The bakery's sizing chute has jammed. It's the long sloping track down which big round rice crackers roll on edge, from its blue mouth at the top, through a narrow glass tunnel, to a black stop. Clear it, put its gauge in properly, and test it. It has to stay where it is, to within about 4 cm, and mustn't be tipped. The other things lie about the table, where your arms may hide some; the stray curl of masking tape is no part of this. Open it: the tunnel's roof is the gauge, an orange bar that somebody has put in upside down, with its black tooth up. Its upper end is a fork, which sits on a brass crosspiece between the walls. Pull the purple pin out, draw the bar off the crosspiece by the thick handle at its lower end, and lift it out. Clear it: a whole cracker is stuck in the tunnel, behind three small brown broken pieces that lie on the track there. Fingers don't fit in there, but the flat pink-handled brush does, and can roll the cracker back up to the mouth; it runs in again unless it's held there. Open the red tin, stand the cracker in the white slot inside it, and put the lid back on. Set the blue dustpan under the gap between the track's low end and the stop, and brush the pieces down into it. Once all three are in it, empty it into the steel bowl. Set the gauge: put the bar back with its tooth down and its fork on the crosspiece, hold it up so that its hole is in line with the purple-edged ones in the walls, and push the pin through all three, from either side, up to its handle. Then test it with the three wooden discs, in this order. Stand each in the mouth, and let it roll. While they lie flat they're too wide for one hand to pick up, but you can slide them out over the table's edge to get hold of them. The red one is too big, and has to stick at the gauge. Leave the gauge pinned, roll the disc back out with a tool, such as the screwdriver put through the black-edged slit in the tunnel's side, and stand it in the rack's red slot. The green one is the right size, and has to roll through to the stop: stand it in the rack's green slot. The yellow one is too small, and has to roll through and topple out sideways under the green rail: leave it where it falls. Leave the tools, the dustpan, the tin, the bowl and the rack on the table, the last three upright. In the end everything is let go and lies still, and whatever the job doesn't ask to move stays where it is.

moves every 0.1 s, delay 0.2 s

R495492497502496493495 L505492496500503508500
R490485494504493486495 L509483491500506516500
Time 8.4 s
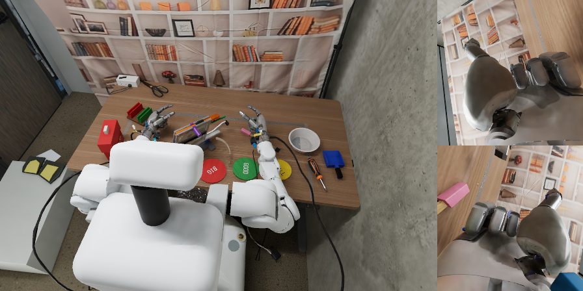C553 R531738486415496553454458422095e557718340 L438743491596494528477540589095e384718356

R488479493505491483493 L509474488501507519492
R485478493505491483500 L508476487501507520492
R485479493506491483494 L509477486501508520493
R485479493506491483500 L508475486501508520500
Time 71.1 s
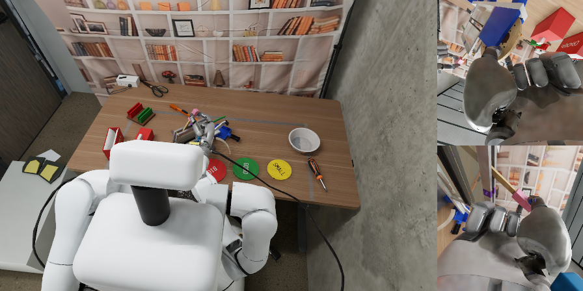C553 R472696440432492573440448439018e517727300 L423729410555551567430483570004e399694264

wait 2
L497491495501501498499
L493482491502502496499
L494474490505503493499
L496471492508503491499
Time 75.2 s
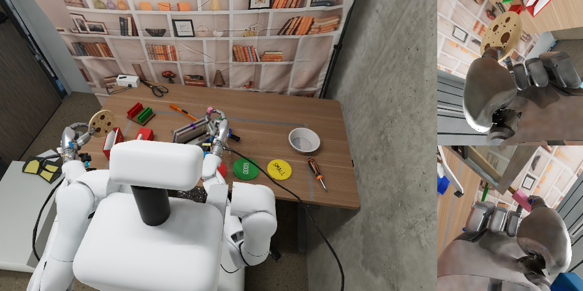C553 R488708456439495579423481439018e523729310 L362705431541546579411503545004e381702279

R520502516 L481500516498492502499
R520502517 L484507518497487502499
R520502517 L487513520496483502499
R520501517 L502515520498482501499
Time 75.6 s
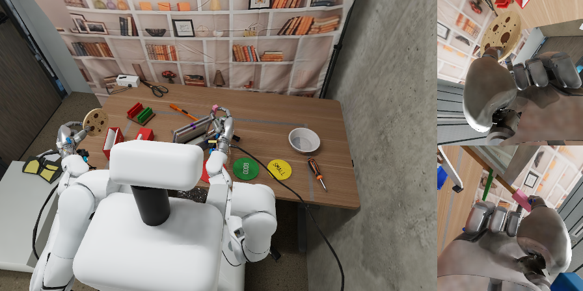C553 R496710462439495579423481439018e525729314 L352708435527552581405503530004e380708289

R520502516 L510515519500482501499
R520502516 L520521517499482499499
R520502516 L522523515499481498499
R518501515 L527521515501483498499
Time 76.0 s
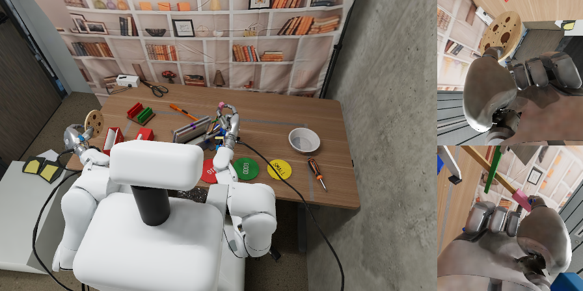C553 R503712468439495579423481439018e528729318 L352717440502557582400500502004e387720306

R516501514 L527522513501483497499
R514500512 L518515508500490497499e550511524
R512500511 L510505506501497498499e533505509
R512500510
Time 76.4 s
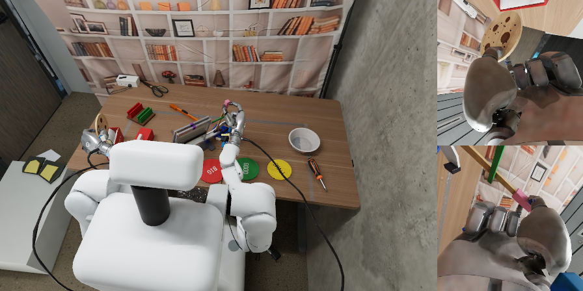C553 R509713473439495579423481439018e530729322 L360725444485557581402502481004e402728319

R512501510 L502503500
R513500510
R512500510 Le508500500
R508499507 Le507500500
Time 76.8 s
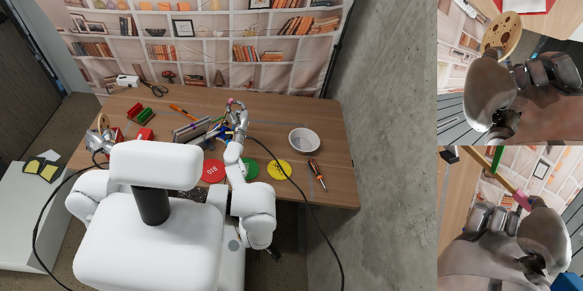C553 R513714477439495579423481439018e531728325 L360725445485556581402502480004e409729321

R503499503
R502488500
R503478499
R505471497
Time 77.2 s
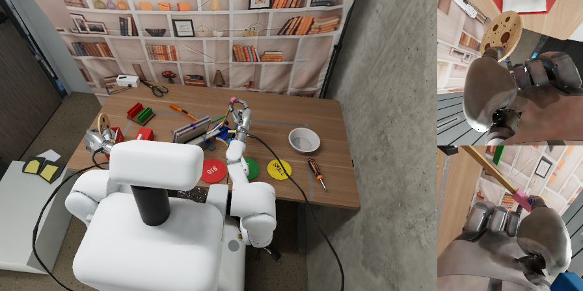C553 R515713478439496579423481439018e532728327 L360725444484556581402502480004e410729321

R506472496
R508474494
R510478494
R509483494
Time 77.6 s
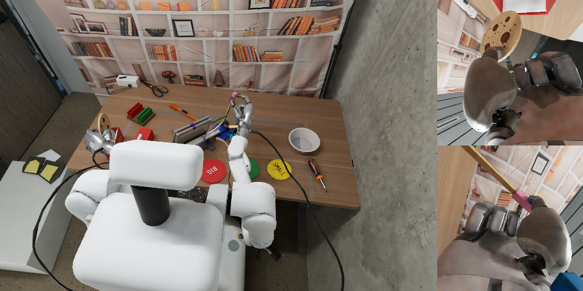C553 R518703477439495579423481439018e534728326 L360725444485556581402502480004e410729321

R506489496
R506492496
R506495495
R507495495
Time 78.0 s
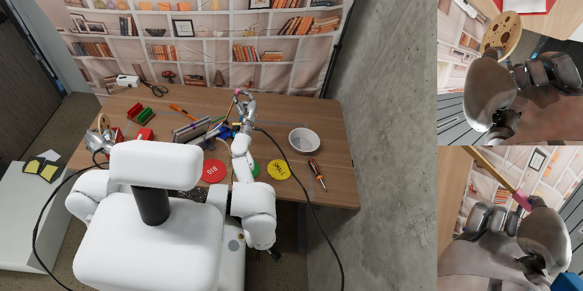C553 R520698475439495579423481439018e535728324 L360725444485556581402502480004e410729321

R506496496
R506495496
R505495496
R505496496
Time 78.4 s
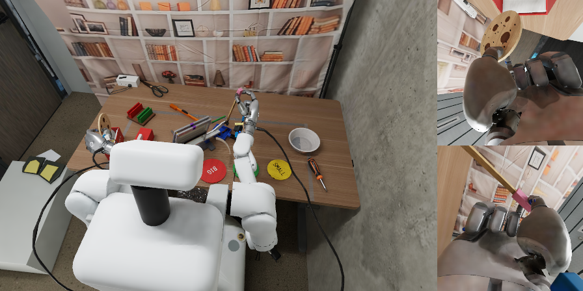C553 R523696474439495579423481439018e536728322 L360725444485556581402502480004e410729321

R503498498
hold
hold
hold
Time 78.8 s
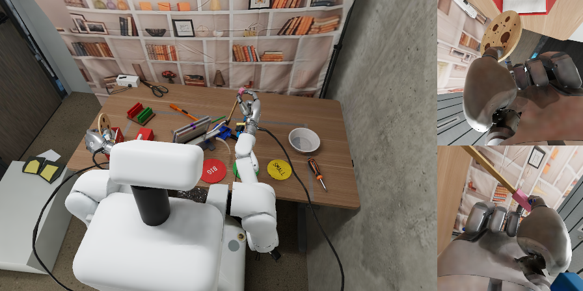C553 R524695473439495579423481439018e538728322 L360725444485556581402502480004e410729321

R502508503497498492490 L500511501497500500499
R504516506494497485490 L500521501494500500499
R509518507492497482490 L500527502493500500499
R507517507492496482490 L500526502494500501499
R507516507492496482490 L500527502494500500499
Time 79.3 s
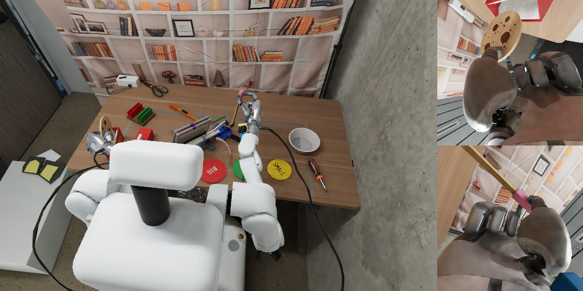C553 R525701474436512576423490437018e544726322 L360732445485561578402501479004e410729322

R507516508492497482490 L499527502495500500499
R506516508492497483490 L499526502495500500499
R504516507492496483490 L499527501495500500499
R504517507491496483490 L499521501496500500499
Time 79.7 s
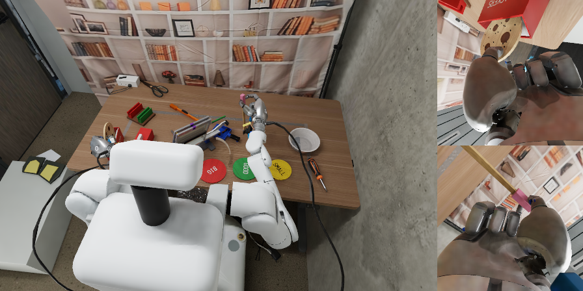C553 R528709477439537570425501434018e555722325 L361743446485567573402499480004e410729323

R505518507491496483490 L498516501497500500499
R504517507491496483490 L498507501
R504519507491497483490 L498502500
R504520506490497483490 L498499500500499500525
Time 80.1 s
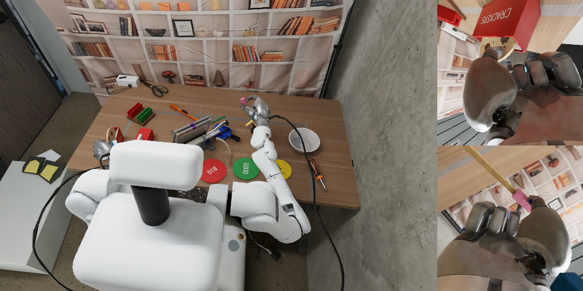C553 R531717479447560560430510429018e564716330 L361750446485570570402499480004e410729323

R503521506489497483490 L499499500500499500525
R505520506489497483490 L499499500500500500517
R504521506489497484490
R505524505488498485490 L498490495
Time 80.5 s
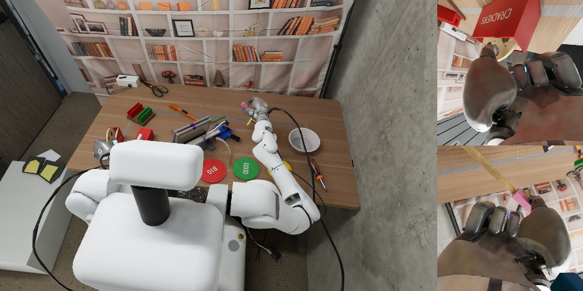C553 R533726481462579548437515424018e571709338 L361749446485570570402499480023e410729324

R504525505487499485490 L498479490
R505527506486500485490 L499474490
R505529506486500486490 L501477492500502501500e504500494
R506533507485502487490 L508486496499508502500e494498485
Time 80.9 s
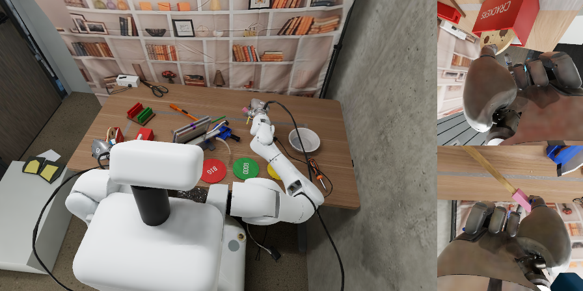C553 R536736483480593531441514421018e573702349 L360743443485570569402499480024e409729322

R505535508484503488490 L515495498498513502500
R502520506491502493490 L509500498498510502500
R505520507492503493490 L509498499498511504506
R508528508489505490490 L515498501498516504506
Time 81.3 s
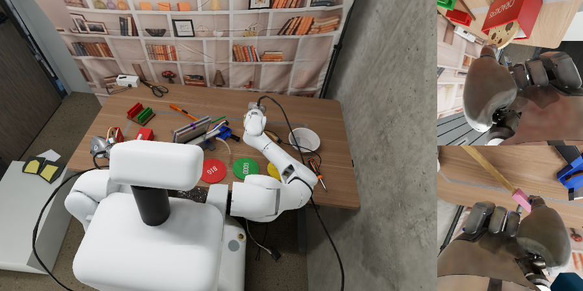C553 R537748485495599513441508420018e568698361 L364739443492571570400496492024e404728317

R503522507491504492490 L511498500498512504500e481493483
R505522506493503493490e483493522 L509500499497511504500e483492484
R507529507493504493490 L513500501497515503500
R504525505494503495490 L510499500498512503500
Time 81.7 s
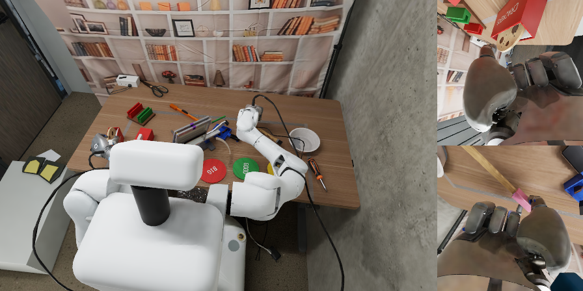C553 R539758487506600501437505423018e562696370 L369739444501573569401493510029e395725311

R504523502497502497490 L507499500498512505507
R505524502 L514500504498517504507
R500525500 L513500505497520505508
R501522498 L511501504497519506505
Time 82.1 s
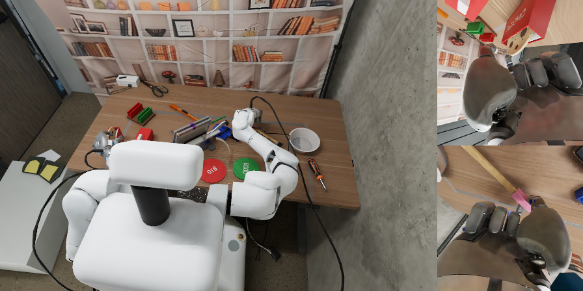C553 R540768489510599496435504424018e555696374 L376738446513574566405490531034e386720306

R502510501 L510502506497519506506
R500503501 L510505507496519506505
R499499501501500500514 L507504508496519506507
R499499501501499500506 L506504509497519505506
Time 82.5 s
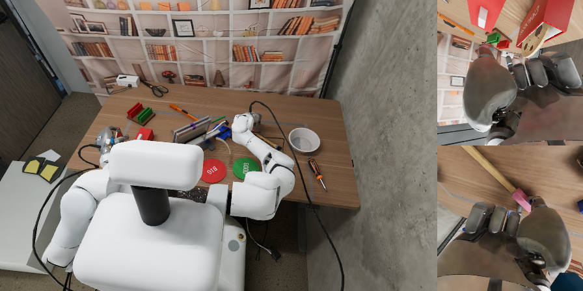C553 R540773488510599495435503424018e553698374 L382739449526578557418486556041e373712304

R500499501500500500526 L504504510497519505508
R501499501500500500521 L503506510497519505506
R500499501500500500511 L501505511497519506507
L500505512497519505505
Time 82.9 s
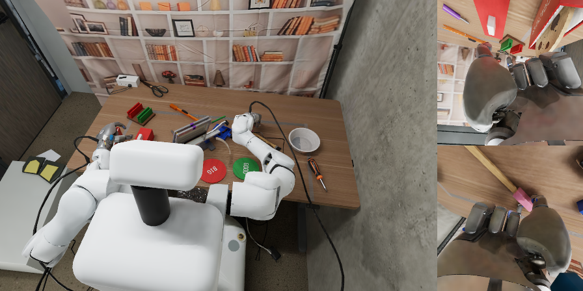C553 R540774488510599495435503424039e553698374 L387740453537581545438485577050e362705307

R499490502 L499504512497519505505
R499482502 L498503513497519505500
R499477503 L498501512496518505500
R498479503 L497499511497515504500
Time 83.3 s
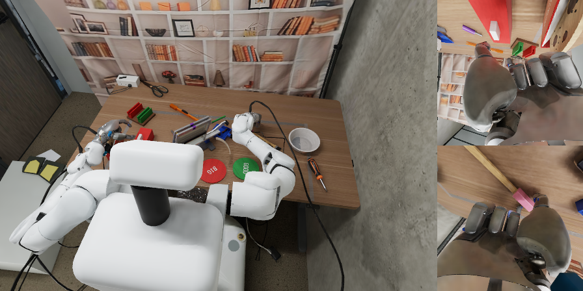C553 R540771488510599495435502424040e554697374 L389743456543585530463487592055e355698316

R498485502 L498498508498511503500
R499487502 L498500505498509502500
R500489501 L500499504498509502500
R500489502 L499499504498508502500
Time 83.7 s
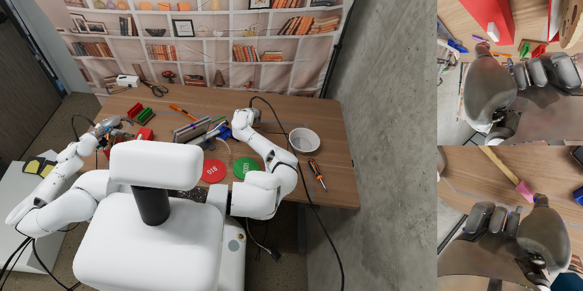C553 R539765488510599495435503424040e556695375 L389743458544588518481489598056e351693325

R500490502 L499498505499507502500
R500491501 L499499504499507501500
R500494501 L500499503497512502500
R500497501 L501498503495516503500
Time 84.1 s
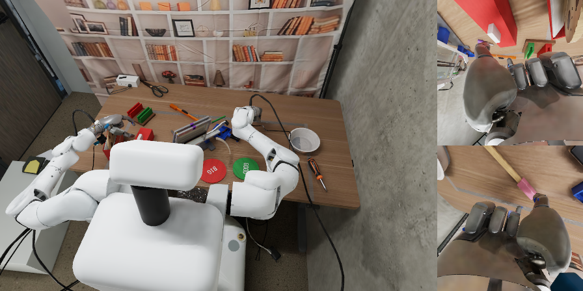C553 R539762488510599495435503424040e557694375 L389744459545589511492492599056e349691334

L499494507496518503500
L499491509497518503500
L497490511499510502500
L498487513
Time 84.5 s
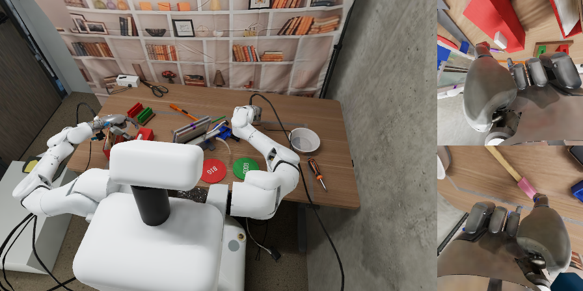C553 R539761488510599495435503424040e557694375 L390747456542590491518502598056e350689345

L500492506
hold
hold
hold
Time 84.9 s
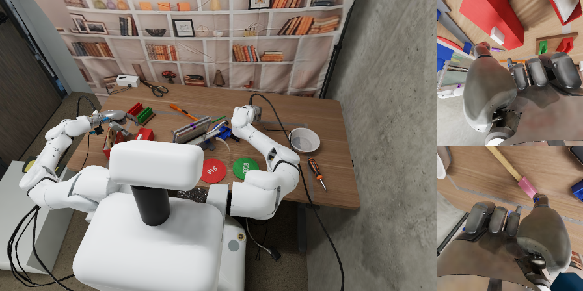C553 R539761488510599496435503424040e559694373 L390743459541591492520500598056e352689352

R493498492503498504500 L504509499
R487497484505496507500 L508518498
R480499475506494511500 L511524497
R474497472507493513500 L512524497
R474496471507492514500 L512523497
R474495471508492514500 L511523497
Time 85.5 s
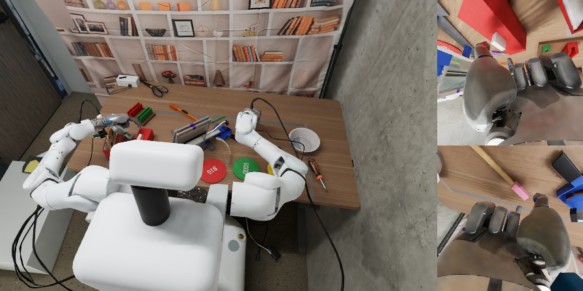C553 R533759481497600504440502420040e565698364 L393751459541591492520500598056e353692352

R478495474507494512500 L507514498
R481496476506495510500 L503505500
R489497487503497506500 L500499501501499500460
R497500495 L499499501501500500460
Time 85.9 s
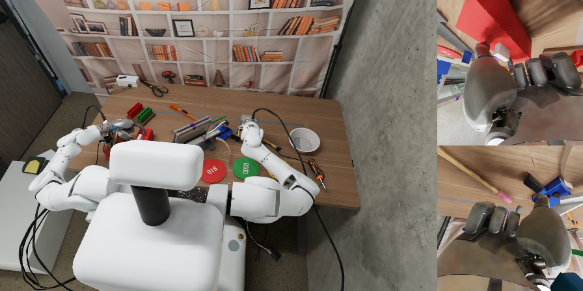C553 R524757470480597512448500415040e572703350 L396757458541591491520500598056e355695352

L499501499500500500467
L499500501500500500471
L500500500500500500471
L500500500500500500471
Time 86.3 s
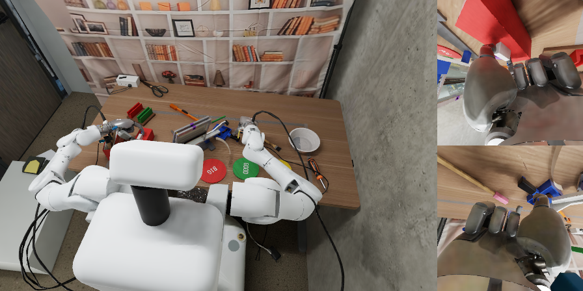C553 R523757469478597513448500414040e573704347 L396757458541591492520500598032e355695351

L499491500
L499484500
L498481501
L498489500
L499492500
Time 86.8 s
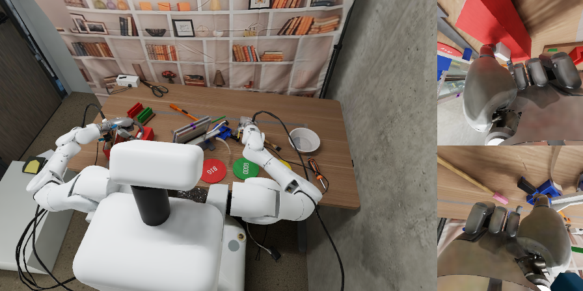C553 R523757469478597513449499414040e573704347 L397752458542590492520500598032e354694351

L499491500
L499489501
L498491500
L499492500
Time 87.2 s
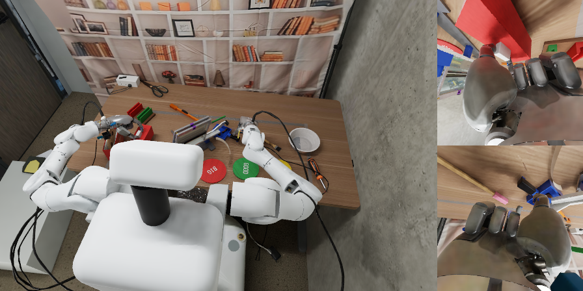C553 R523757469478597513449499414040e573704347 L397749458542591492520500598032e353692350

L499491500
L499491500
L498495500
L498498500
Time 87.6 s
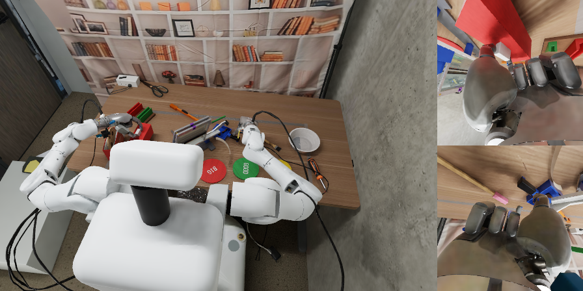C553 R523757469478597513449499414040e573704347 L397746458542591492520500598032e352691349

L499499501
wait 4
R498509501 L492488500500498500490
R496519503 L486476499500496500490
R496524501 L481469498501496501490
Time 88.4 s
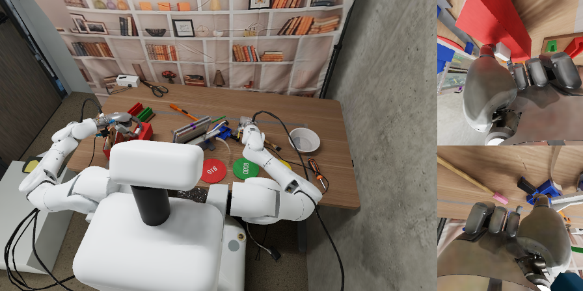C553 R523758470478597513448500414040e572705347 L396745458542590492519500598032e350688348

R497523500 L480471495500496501490
R498519501 L480474494499496501490
R497518501 L478476494499496501490
R497518501 L475477494500495501490e497498484
